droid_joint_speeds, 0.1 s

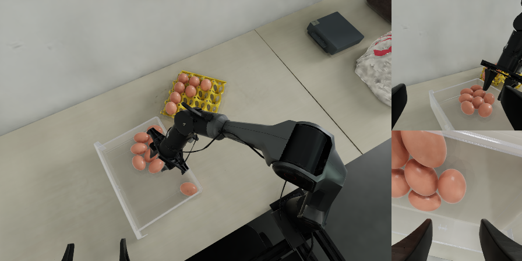R joints 32 114 -78 38 47 81, 323 18 104, 0 53 -85, -96 -24 -16, 48. L joints 9 0 0 99 -32 -94, 167 205 247, 92 -39 -1, -39 -91 -11, 99. Camera 117 -13 755, 35 -17 -92, -46 -89 -1

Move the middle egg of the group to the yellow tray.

[0.00, 0.01, -0.01, -0.01, 0.00, 0.00, 0.52, 0.00, 0.00, 0.00, 0.00, 0.00, 0.00, 0.00]
